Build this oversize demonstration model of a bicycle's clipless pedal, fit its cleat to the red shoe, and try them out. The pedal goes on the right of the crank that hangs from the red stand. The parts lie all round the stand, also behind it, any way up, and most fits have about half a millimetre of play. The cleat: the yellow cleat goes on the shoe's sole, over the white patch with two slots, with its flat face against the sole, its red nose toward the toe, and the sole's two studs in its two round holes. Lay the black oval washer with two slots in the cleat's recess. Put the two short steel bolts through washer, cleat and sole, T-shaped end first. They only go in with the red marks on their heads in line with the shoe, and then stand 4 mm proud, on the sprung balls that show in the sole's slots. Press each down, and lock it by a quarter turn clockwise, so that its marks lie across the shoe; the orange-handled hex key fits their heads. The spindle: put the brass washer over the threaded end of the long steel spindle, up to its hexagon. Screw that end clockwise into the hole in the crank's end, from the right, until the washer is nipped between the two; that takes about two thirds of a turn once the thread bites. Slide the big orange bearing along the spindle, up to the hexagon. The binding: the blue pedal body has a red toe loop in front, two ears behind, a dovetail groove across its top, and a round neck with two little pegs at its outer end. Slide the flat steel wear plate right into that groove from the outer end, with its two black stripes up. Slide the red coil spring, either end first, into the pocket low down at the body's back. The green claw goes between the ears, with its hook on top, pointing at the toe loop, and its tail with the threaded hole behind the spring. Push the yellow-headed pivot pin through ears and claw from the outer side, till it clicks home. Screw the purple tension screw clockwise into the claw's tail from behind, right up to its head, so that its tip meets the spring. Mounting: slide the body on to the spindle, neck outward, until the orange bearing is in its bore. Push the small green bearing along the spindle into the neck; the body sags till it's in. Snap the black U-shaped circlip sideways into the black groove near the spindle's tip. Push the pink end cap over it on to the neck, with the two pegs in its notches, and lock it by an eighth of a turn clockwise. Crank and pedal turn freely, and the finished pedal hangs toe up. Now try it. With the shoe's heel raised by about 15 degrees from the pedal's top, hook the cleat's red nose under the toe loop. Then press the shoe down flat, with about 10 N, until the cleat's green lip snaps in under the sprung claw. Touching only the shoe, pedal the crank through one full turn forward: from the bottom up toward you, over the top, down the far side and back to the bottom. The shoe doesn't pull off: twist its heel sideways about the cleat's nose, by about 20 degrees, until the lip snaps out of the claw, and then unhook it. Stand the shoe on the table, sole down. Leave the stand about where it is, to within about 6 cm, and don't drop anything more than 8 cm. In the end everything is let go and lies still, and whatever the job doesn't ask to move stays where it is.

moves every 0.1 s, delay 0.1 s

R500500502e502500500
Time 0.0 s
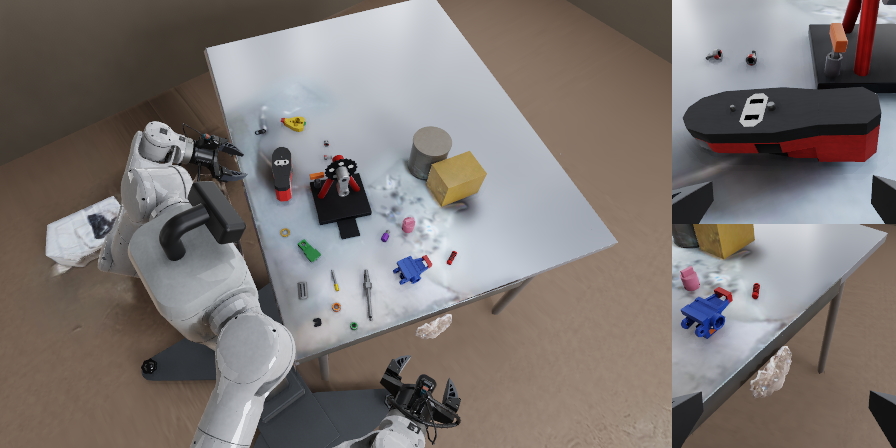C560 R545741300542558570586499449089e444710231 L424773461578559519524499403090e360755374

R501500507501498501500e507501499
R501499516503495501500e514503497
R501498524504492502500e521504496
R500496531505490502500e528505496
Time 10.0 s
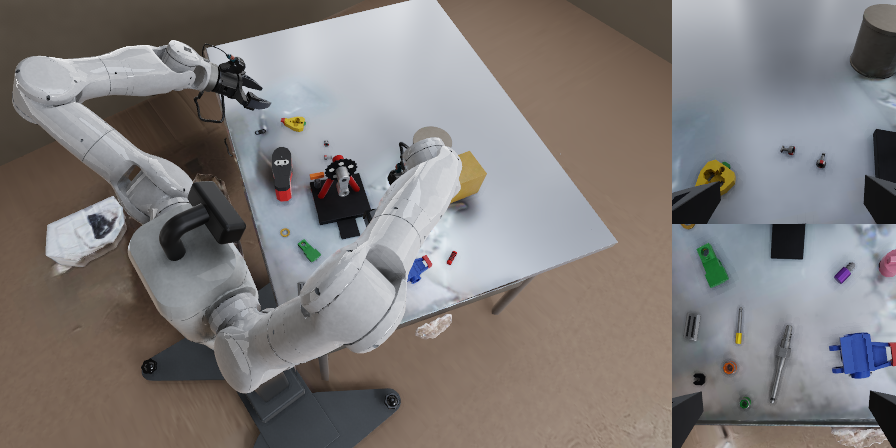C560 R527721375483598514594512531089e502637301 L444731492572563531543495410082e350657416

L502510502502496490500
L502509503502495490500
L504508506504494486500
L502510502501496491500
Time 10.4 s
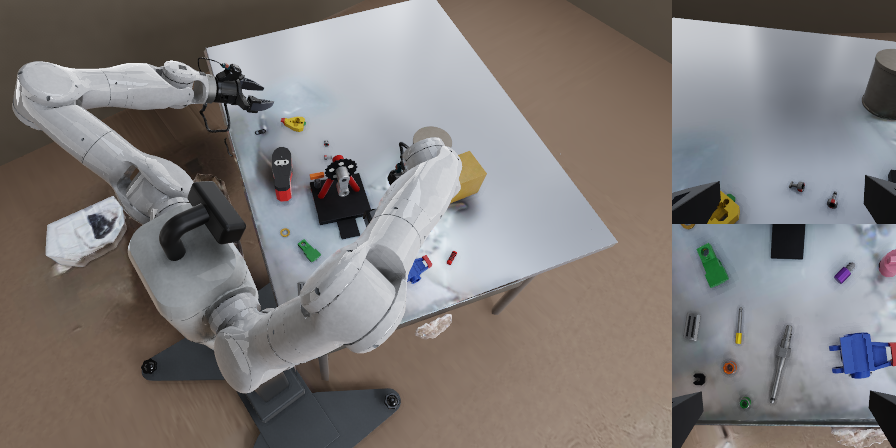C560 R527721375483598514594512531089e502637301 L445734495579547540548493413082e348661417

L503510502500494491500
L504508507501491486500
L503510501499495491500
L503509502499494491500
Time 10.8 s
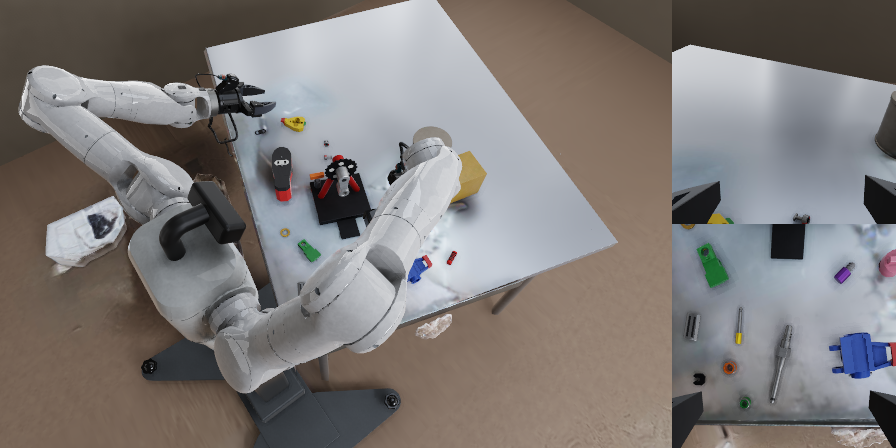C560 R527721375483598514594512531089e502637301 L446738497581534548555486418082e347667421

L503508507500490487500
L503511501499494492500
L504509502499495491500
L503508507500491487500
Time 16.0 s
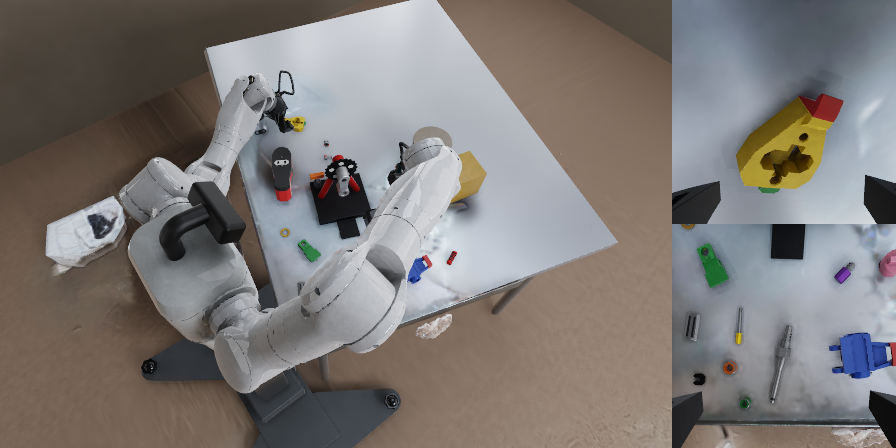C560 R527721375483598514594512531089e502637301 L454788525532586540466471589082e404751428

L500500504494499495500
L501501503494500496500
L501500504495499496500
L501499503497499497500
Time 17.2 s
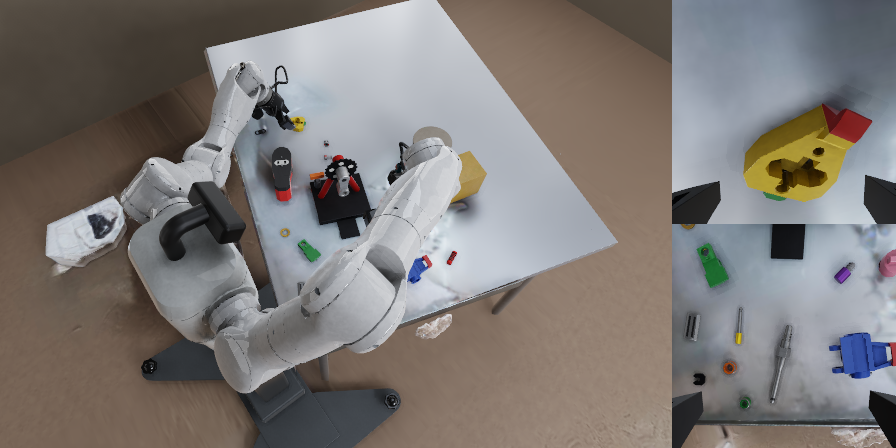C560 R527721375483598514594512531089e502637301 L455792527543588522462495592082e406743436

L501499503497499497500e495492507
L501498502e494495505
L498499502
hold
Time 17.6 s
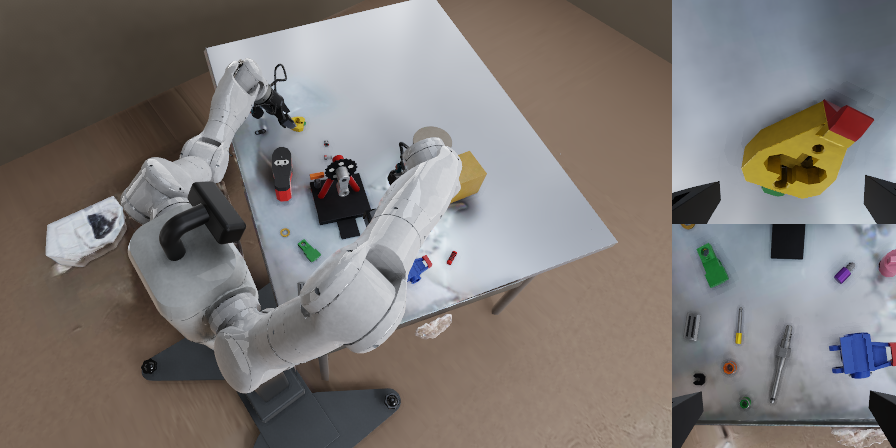C560 R527721375483598514594512531089e502637301 L456792528546587519461501592082e405740439

hold
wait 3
L502502501
L504505502
L504504501
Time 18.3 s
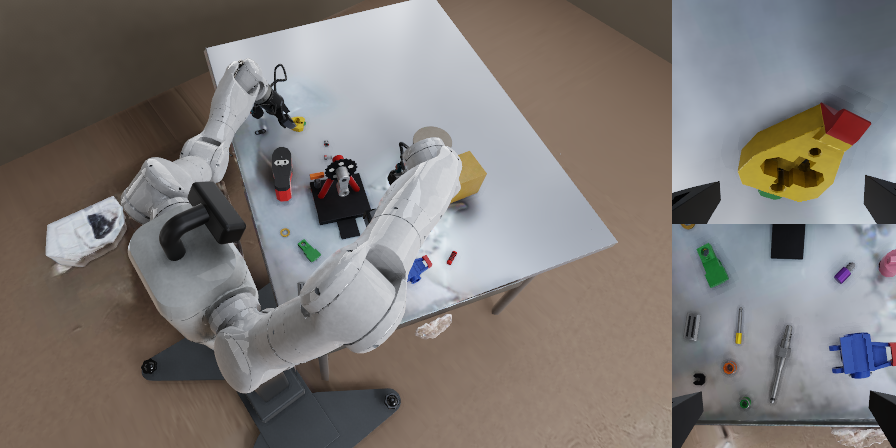C560 R527721375483598514594512531089e502637301 L456792528545587519461500592082e405739439

L505504500
L505505501
L505506500
L505505501
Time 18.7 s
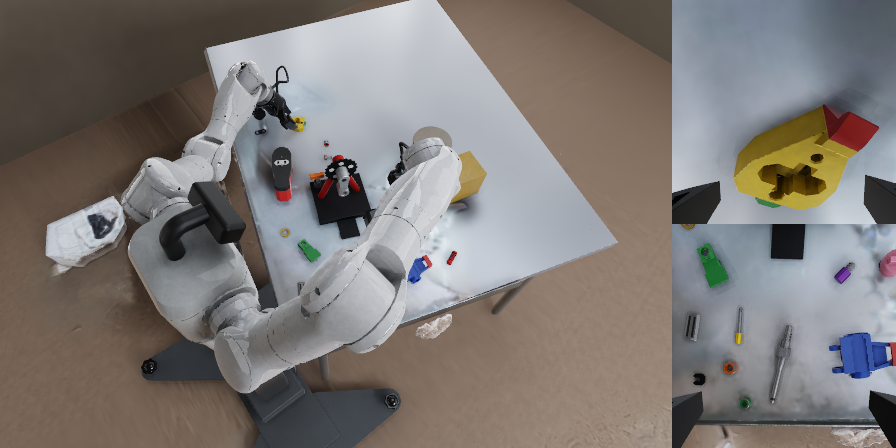C560 R527721375483598514594512531089e502637301 L457795529545587519461500592082e407739439

L505504501501501499500
L505503500e497499501
L503504500e497498502
L498505500
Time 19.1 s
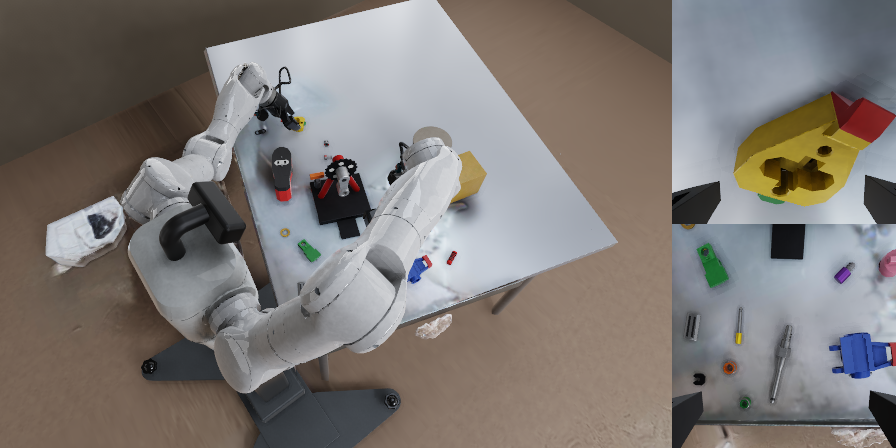C560 R527721375483598514594512531089e502637301 L459796529547586519462500592082e407738440

L500503500
L502502501
L503503501
L503503500
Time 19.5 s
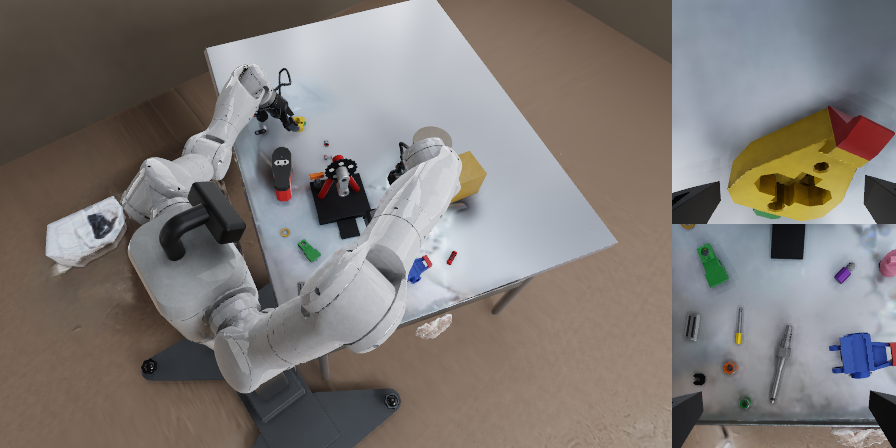C560 R527721375483598514594512531089e502637301 L459797529546587519461500592082e407738440

L503503500
L503503500
L504503500
L504503500
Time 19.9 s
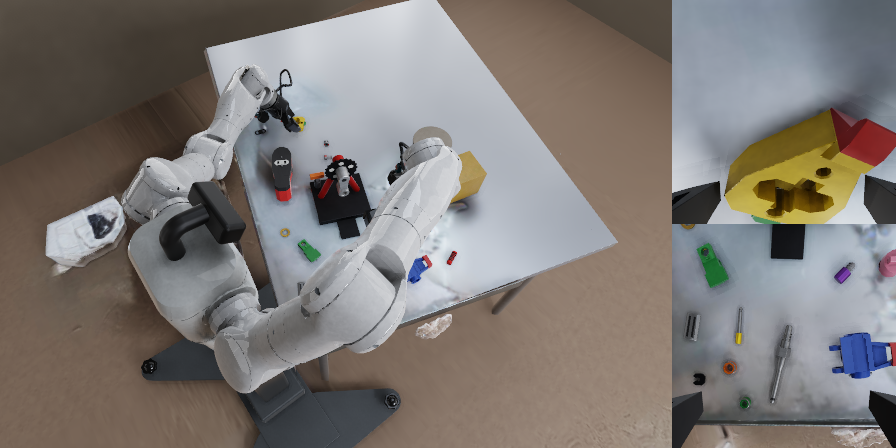C560 R527721375483598514594512531089e502637301 L459798530546587519461500592082e408737440

L503502500
L502502500
L502502500
L502502500
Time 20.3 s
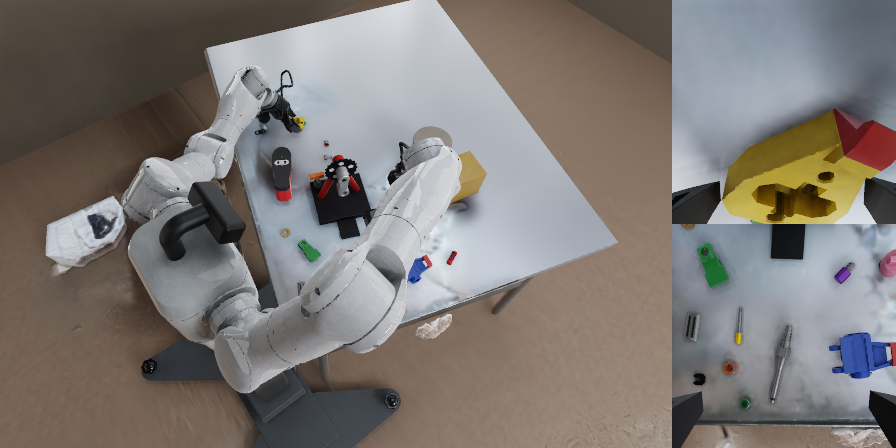C560 R527721375483598514594512531089e502637301 L460800530546587519461500592082e409737441

L502501500
hold
L502500500500500500460
L501500500500500500460
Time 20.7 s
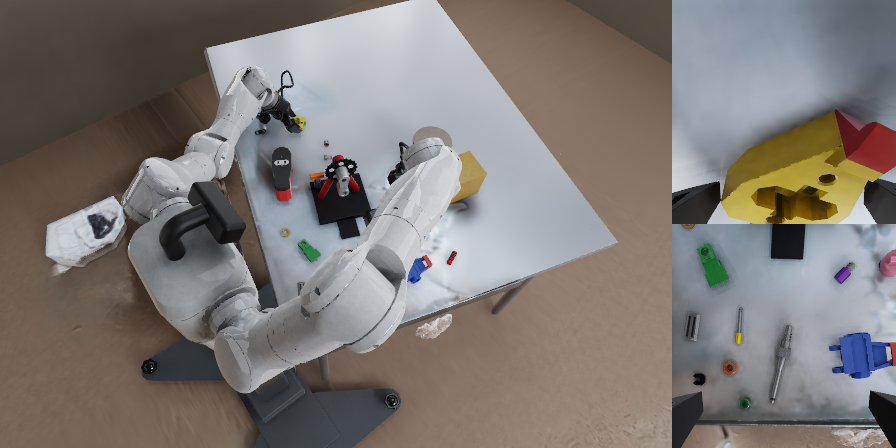C560 R527721375483598514594512531089e502637301 L461800530546586519461500592075e409736441

L501500499500501500460
L501500499500501500460
L501500499500500500460
L500500500500500500460
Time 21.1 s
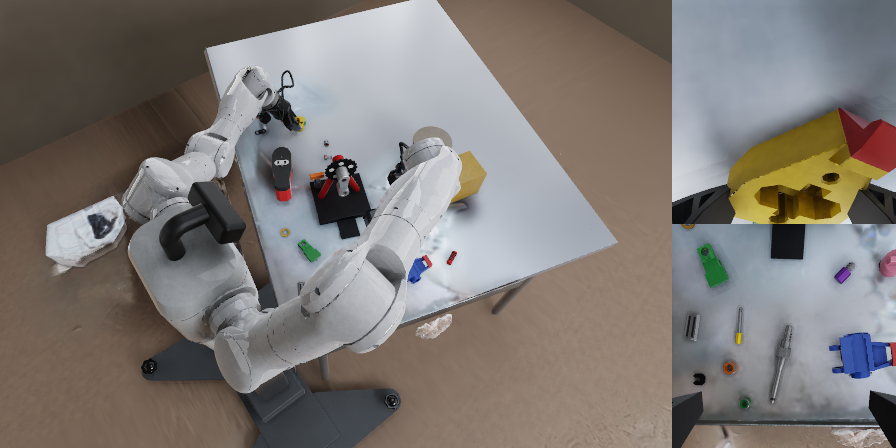C560 R527721375483598514594512531089e502637301 L461800530546586519461500592061e409736441

hold
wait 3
L500497500
L500494500
L500491500
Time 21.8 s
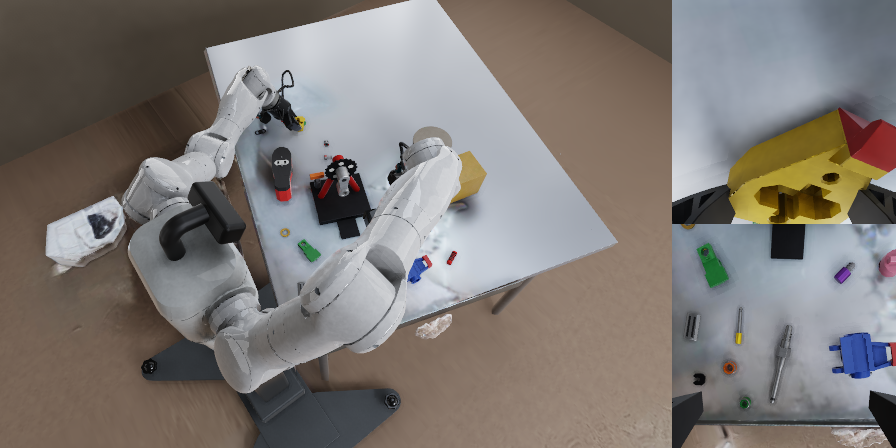C560 R527721375483598514594512531089e502637301 L461799530547586519462500592061e409736441

L499489500
L499491500
L499492500
L499496500
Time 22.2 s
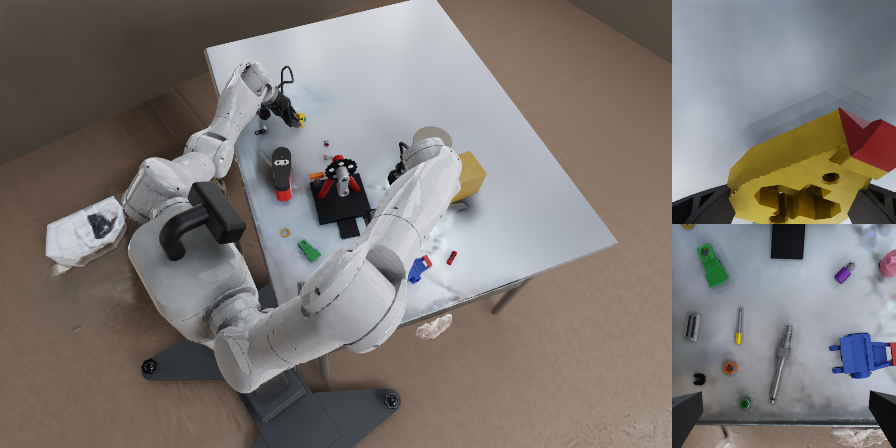C560 R527721375483598514594512531089e502637301 L461795530547586519462500592061e408736441

hold
hold
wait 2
L497498502502501502490
L495496504504501503490
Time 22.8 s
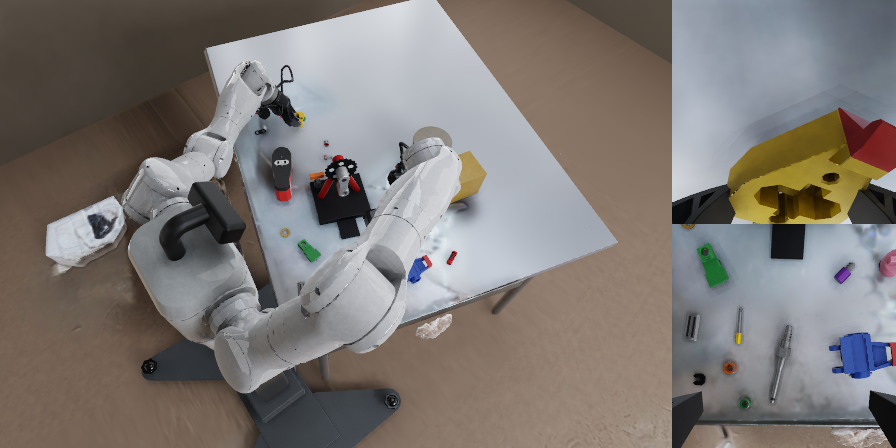C560 R527721375483598514594512531089e502637301 L461794530546587520462499592061e408736441

L490492509508502507490
L485489512511503511490
L483486515512503512490
L482486515513503513490
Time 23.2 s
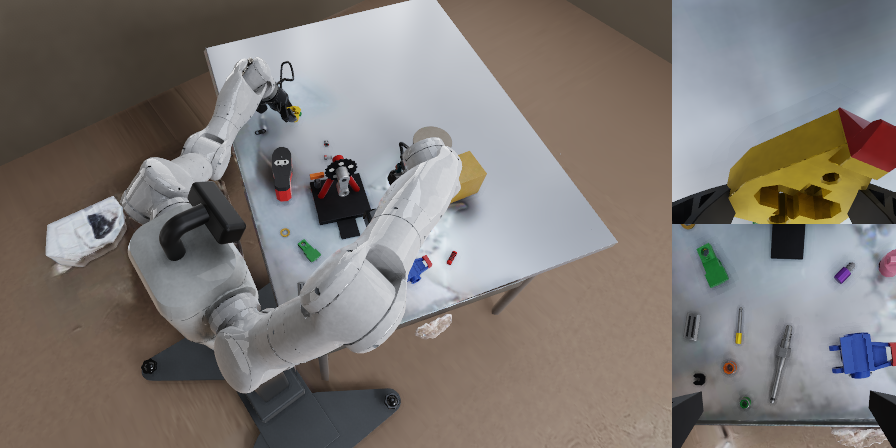C560 R527721375483598514594512531089e502637301 L456790534537588529466484593061e406737440

L482486515513503513490
L483486515513504513490
L483485515513504513490
L484484514513503513490
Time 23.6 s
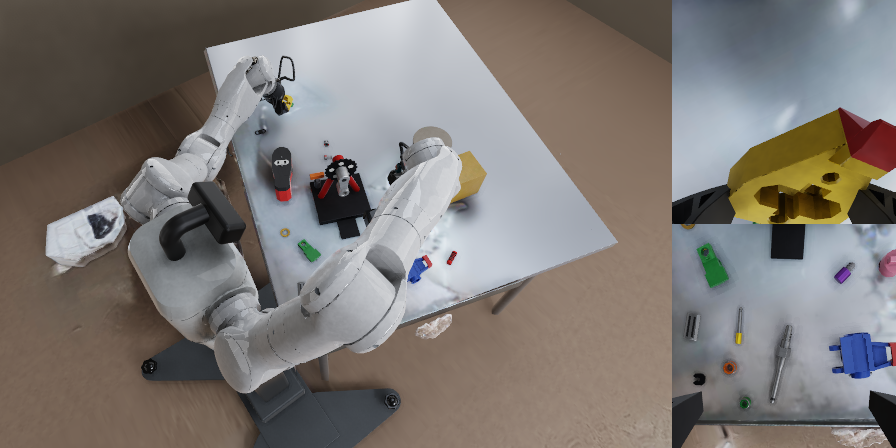C560 R527721375483598514594512531089e502637301 L449784541522587544475461589061e402738440

L486481512513503513490
L488478509513503514490
L490475508514503514490
L491474507514504513490
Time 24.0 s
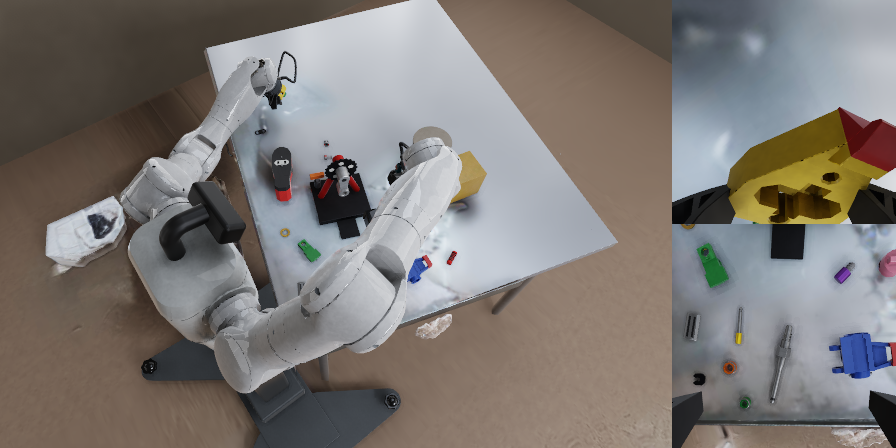C560 R527721375483598514594512531089e502637301 L444775546508580560489441580061e398738440

L491474507513504513490
L491474507513503513490
L492473506513503513490e493501498
L492473504513503513490e493502498
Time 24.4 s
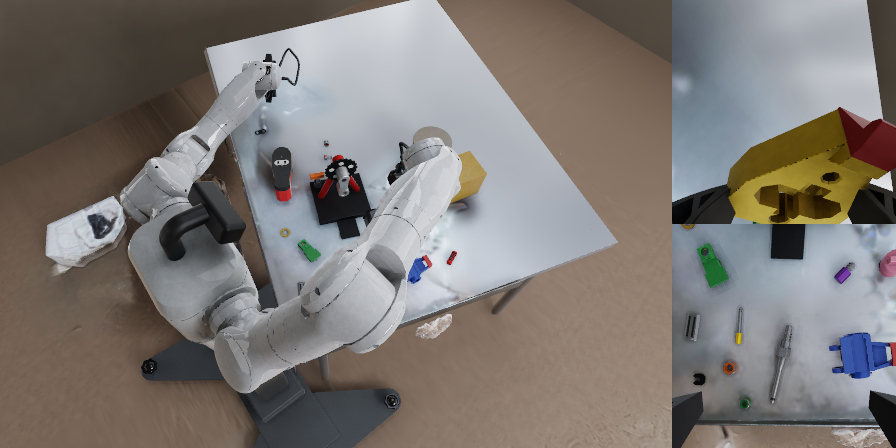C560 R527721375483598514594512531089e502637301 L440763549497567575505426567061e393738440

L496473500512503512490
L497473498513503513490
L498472497513503514490
L499472495513503514490
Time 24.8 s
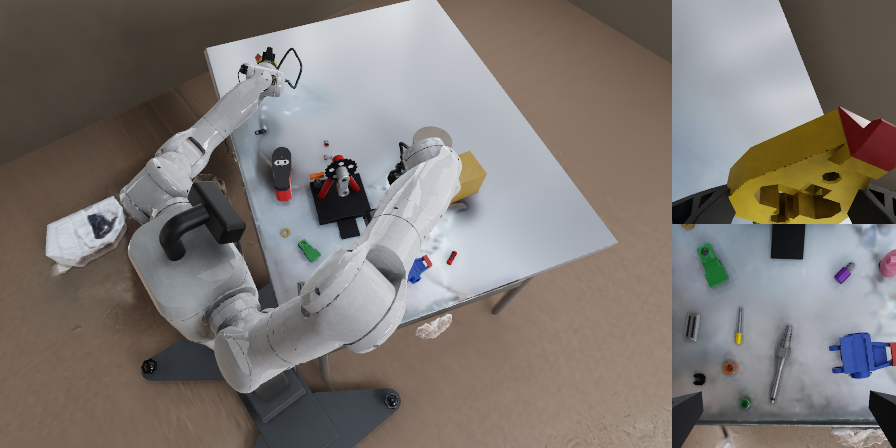C560 R527721375483598514594512531089e502637301 L438751550489550586523417551061e390737440

L500471495513503513490e493501498
L500472494513502513490e494502497
L501475492512502513490
L501475491512502513490
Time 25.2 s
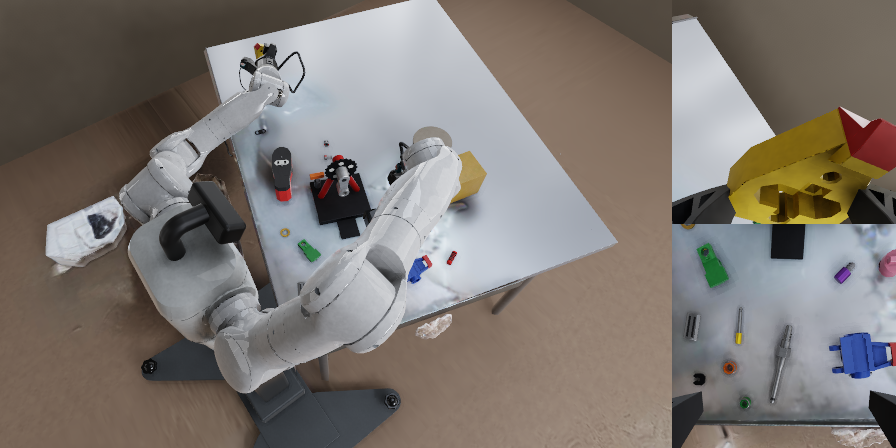C560 R527721375483598514594512531089e502637301 L437738548484529594541415534061e386737439

L501475489513502513490
L502477486513502514490e492503495
L503478485512502514490e494505494
L503480485511501513490
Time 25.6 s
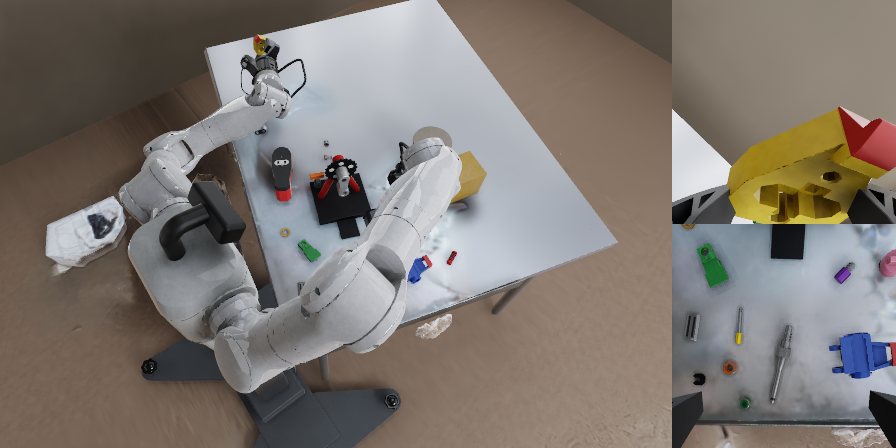C560 R527721375483598514594512531089e502637301 L438727543482507598559421516061e382735439

L503479484512501513490
L504480483513502514490
L504482482513501514490e491505493
L503483481513501513490e493509491
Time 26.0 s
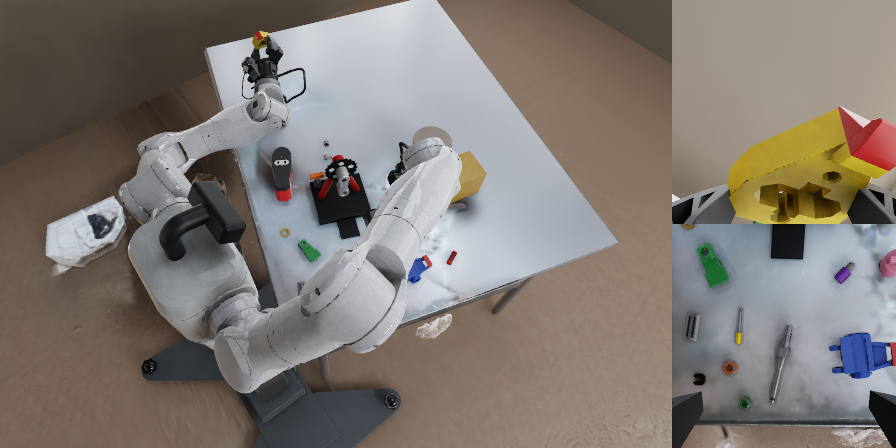C560 R527721375483598514594512531089e502637301 L439717537484485598573432501061e378735438

L503486480512501512490
L503485480512501513490
L504485479513501513490
L504485478513500513490e491507490
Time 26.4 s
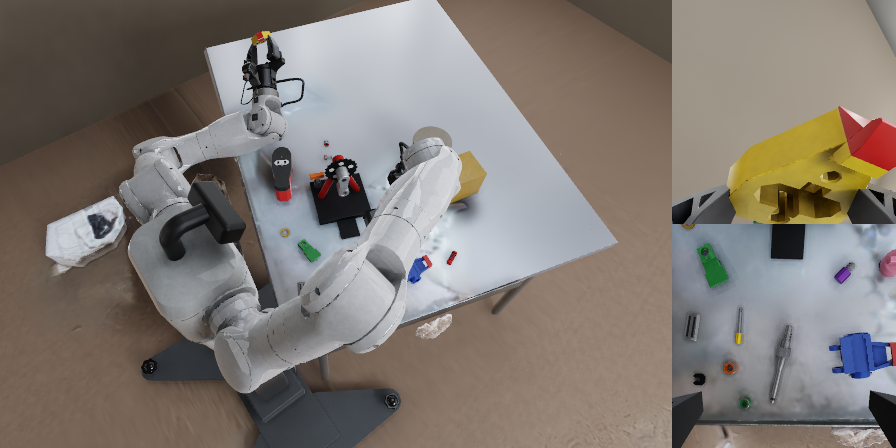C560 R527721375483598514594512531089e502637301 L441709528490463593585448488061e374736436

L504487477513500512490e492510487
L502489477513501511490
L504488477514501512490
L504485476514501512490e489501492
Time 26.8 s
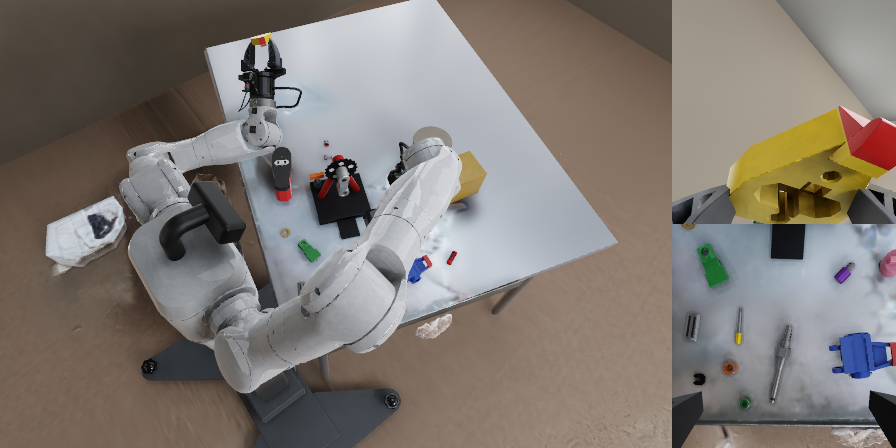C560 R527721375483598514594512531089e502637301 L443702519499444583592468479061e370737432

L503490481510501509490e492505490
L501496486507500506490
L502496488507500505490
L502494488507500505490
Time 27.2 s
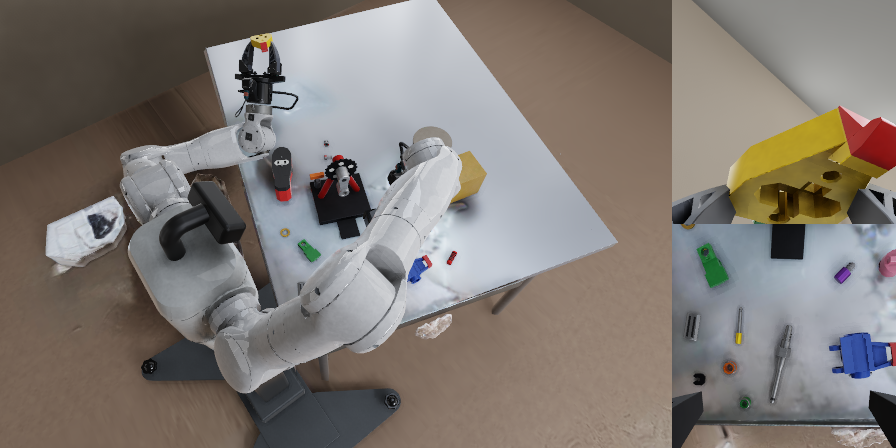C560 R527721375483598514594512531089e502637301 L444697511508432573595483474061e367737430

L500496493504500504490
L500497493504500503490
L502496491505500503490e498505494
L502496491505500504490e498505494
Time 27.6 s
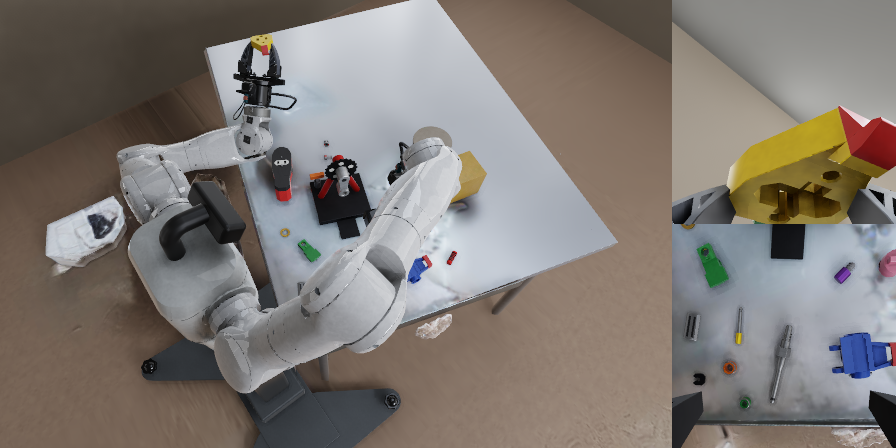C560 R527721375483598514594512531089e502637301 L445695507512427568596491473061e365736430

L500498492504500503490
L501498492504500503490
L501497493504500503490
L500497495503500502490
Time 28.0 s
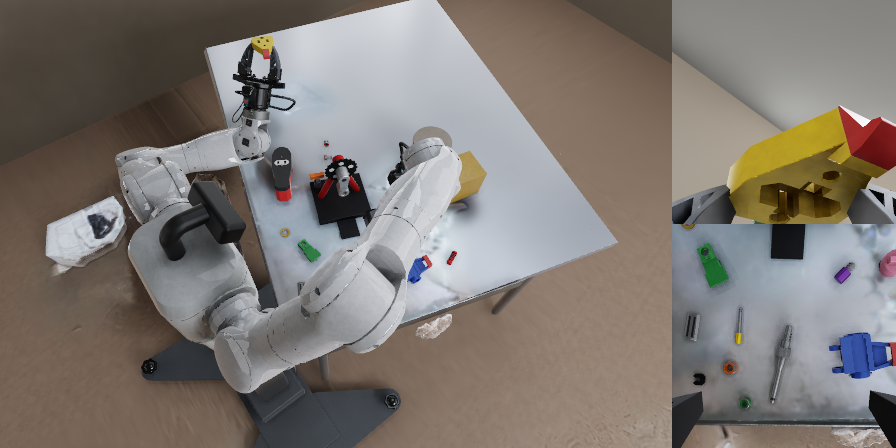C560 R527721375483598514594512531089e502637301 L446694504516424563596497472061e364737429

L500498495503500501490
L501498495503501501490
L501498496502501502490
L501498496502500502490
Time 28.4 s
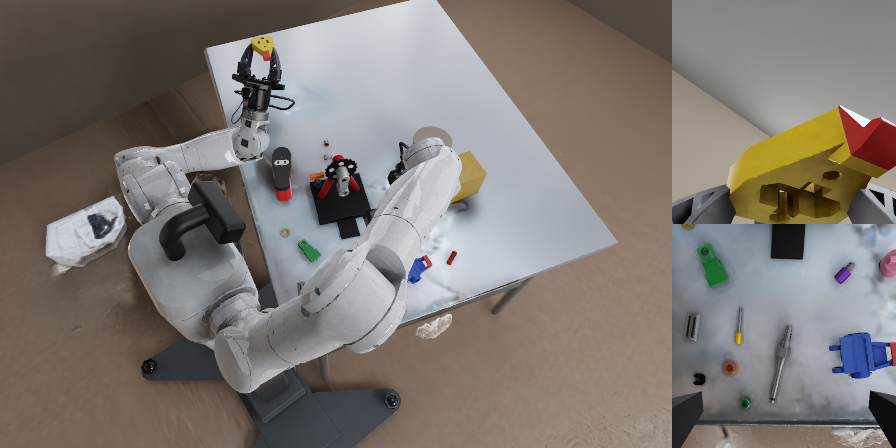C560 R527721375483598514594512531089e502637301 L447693501518422559596501472061e364736428

L501498495502500502490e499503497
L500499496502500501490
L499500497502500501490
L500499497
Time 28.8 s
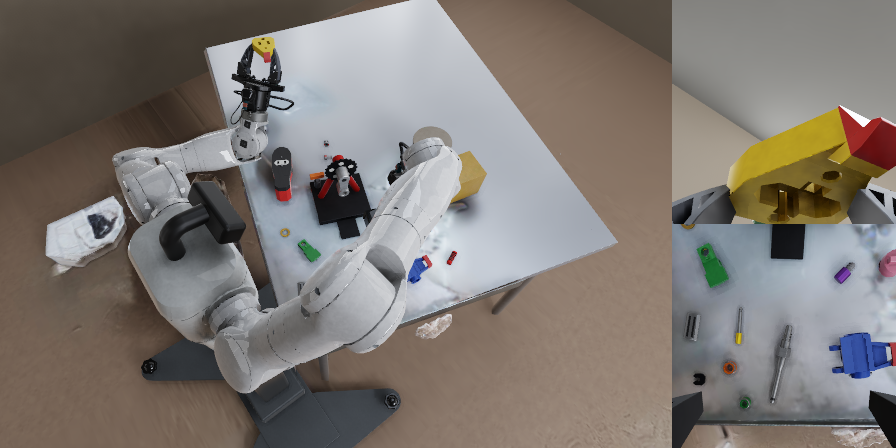C560 R527721375483598514594512531089e502637301 L447692500520420557596504471061e363736428

L500498497502500501490
L500498497
L500499497502500501490
L500499497
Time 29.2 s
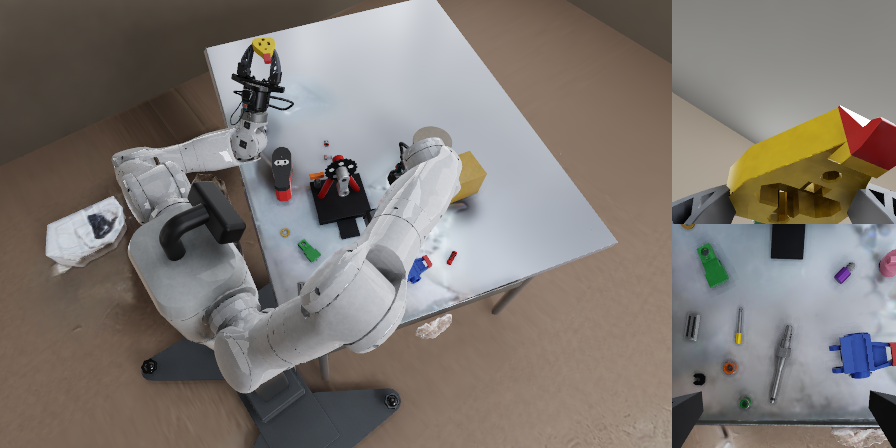C560 R527721375483598514594512531089e502637301 L448692498522419555596506471061e363736428

L500498497502500501490
L500498497502500502490
L499498497
L500499498501500501490
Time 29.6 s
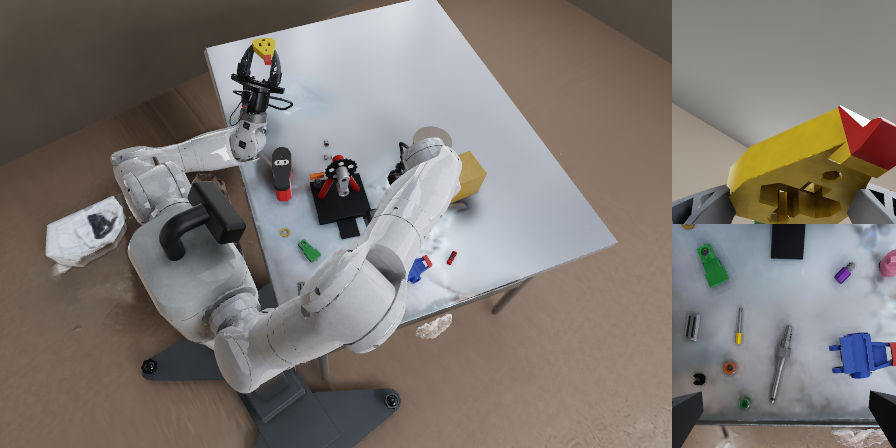C560 R527721375483598514594512531089e502637301 L448691497523418553595509471061e362736428

hold
hold
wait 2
L501498494503500502490
L503496488507500504490
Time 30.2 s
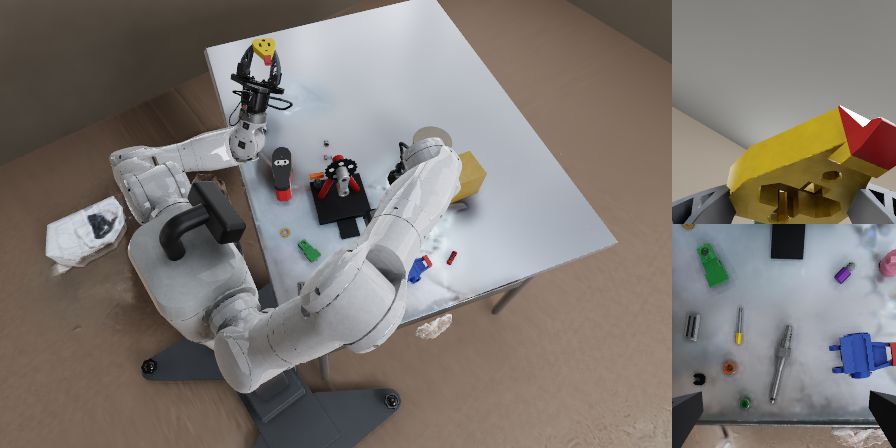C560 R527721375483598514594512531089e502637301 L448691496524418551595510472061e361735428

L503496487508500504490
L503496488507501505490
L502497492504501503490
L502498490505500503490e497500497
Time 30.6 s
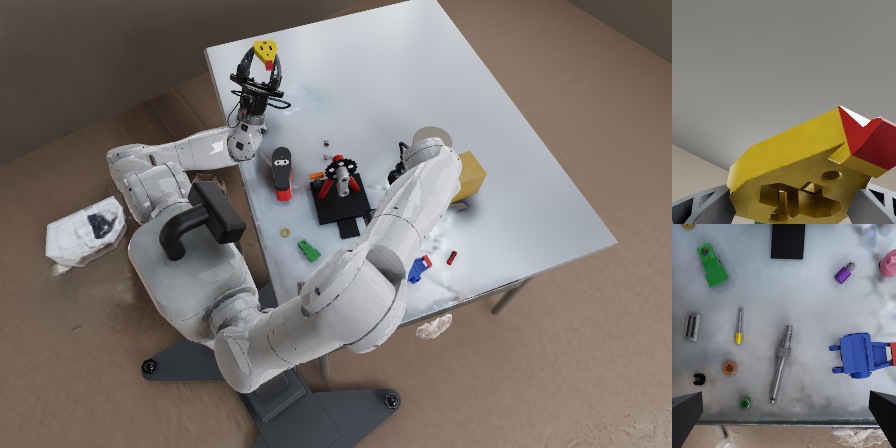C560 R527721375483598514594512531089e502637301 L450689491530415543594519472061e360733428

L504499487507500504490
L504499487507501505490
L503499487507501505490
L502499492505500503490
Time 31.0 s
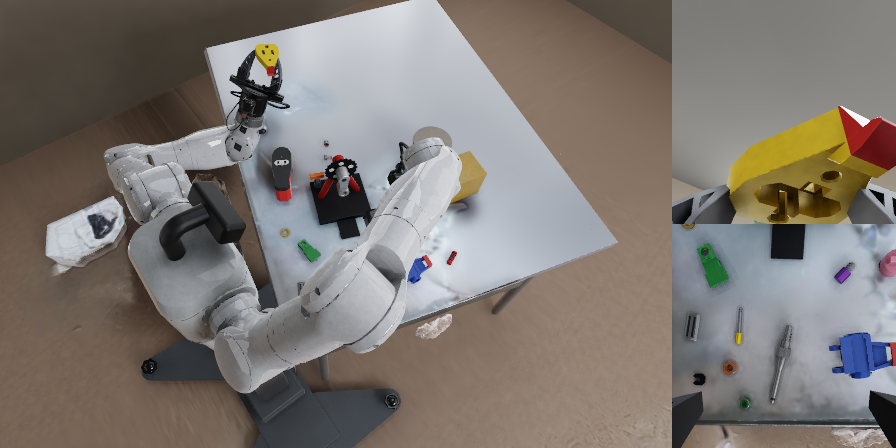C560 R527721375483598514594512531089e502637301 L452688486536413534592528474061e359732428

L502500492504500503490
L504500488506501504490
L504499486508501504490e498501497
L504499487508500504490e498501497
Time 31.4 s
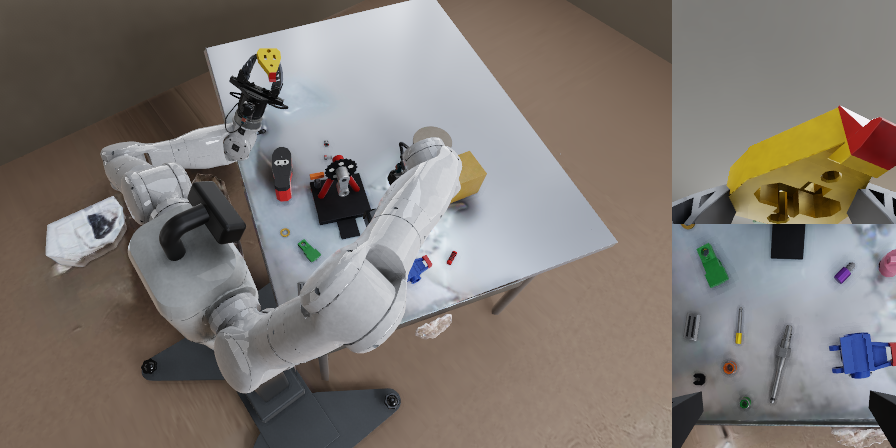C560 R527721375483598514594512531089e502637301 L453688481541412525590535476061e358731428

L502500493504500502490
L502501492504500503490
L503500488507500504490
L504500486508500505490
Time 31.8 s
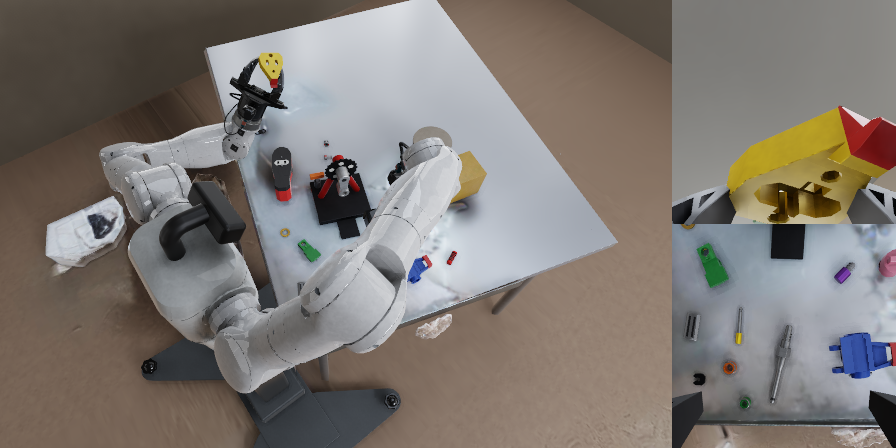C560 R527721375483598514594512531089e502637301 L455688476545412517589541479061e357731427

L504500487507501505490
L502500492504501503490
L503501491505500502490
L504502488508500503490e500502498
